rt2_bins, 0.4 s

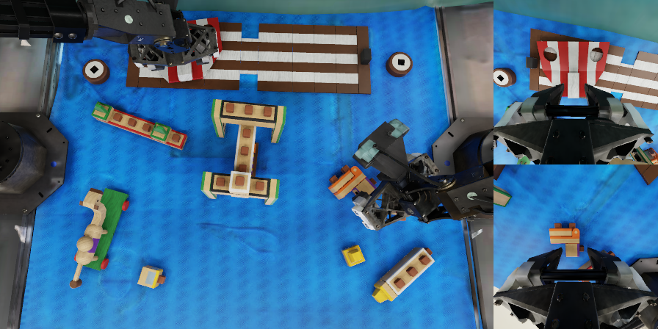R -48 -230 33, 20 17 -97, 66 -75 0, 59. L 211 139 52, 29 3 -96, 15 -99 1, 43. Camera -138 9 678, 20 0 -98, 1 -100 0

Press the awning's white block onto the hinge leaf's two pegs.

0 129 129 121 128 128 128 10 130 129 121 128 128 128 80
